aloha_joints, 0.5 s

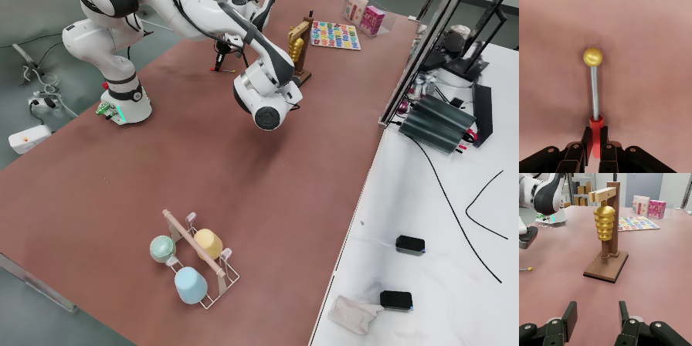R joints -20 32 22 -105 54 106 -132, 568 -297 192, -21 89 -40, 97 24 1, 49. L joints -25 50 -49 -115 31 146 -109, 130 -65 19, -28 -12 -95, 36 -93 1, 14. Camera 848 -1136 859, -22 56 -80, 89 45 7
[-0.444, 0.874, -0.849, -2.000, 0.546, 2.556, -1.906, 0.16, -0.346, 0.565, 0.386, -1.834, 0.940, 1.842, -2.310, 0.55]

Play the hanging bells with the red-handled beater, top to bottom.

[-0.341, 0.789, -0.983, -2.029, 0.513, 2.458, -1.916, 0.00, -0.346, 0.565, 0.386, -1.834, 0.940, 1.842, -2.310, 0.56]
